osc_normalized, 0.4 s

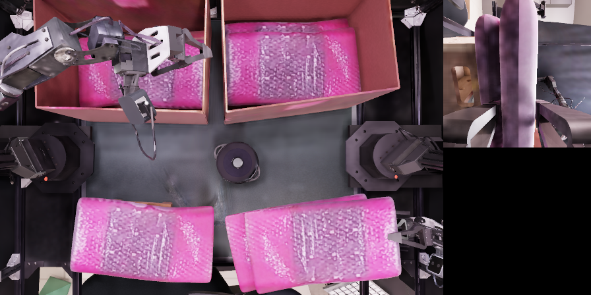R -193 -407 177, -12 99 0, 0 0 100, 32. L 182 40 379, 11 -75 -65, -1 -66 75, 53. Camera 8 -2 921, 2 0 -100, -1 -100 0

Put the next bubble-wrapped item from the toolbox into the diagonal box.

[-0.002, 0.002, 0.125, 0.000, 0.000, 0.000, 1.00, -0.270, 0.210, -0.047, 0.105, -0.053, 0.074, -1.00]
